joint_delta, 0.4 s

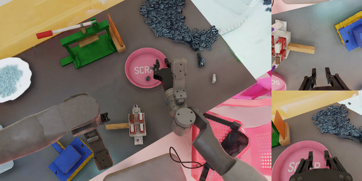R joints -9 21 -20 -109 33 14 -35, 504 -221 75, 95 -11 -29, -15 -98 -12, 26. L joints -118 21 125 -111 -8 -6 -61, 352 58 118, 11 3 -99, -4 100 3, 21. Camera 168 -52 855, 32 -5 -95, -32 -95 -6

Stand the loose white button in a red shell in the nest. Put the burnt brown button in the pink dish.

R416514552447510495490499 L502419479513523519525500
